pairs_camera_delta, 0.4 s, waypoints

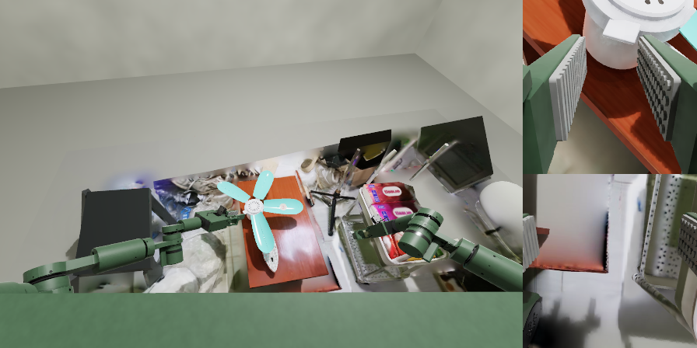R 405 235 892, -6 36 93, 97 -20 14, 77. L -101 182 1008, 55 2 84, 79 32 -53, 30. Base. Camera 1005, 0 -62 -79

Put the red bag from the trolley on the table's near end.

R: position x=+144 y=+3 z=+1 rotation rx=-7.2 ry=+8.8 rz=+10.8 grip=-6 | L: position x=-30 y=+1 z=-43 rotation rx=-0.1 ry=+0.0 rz=+0.2 grip=+2
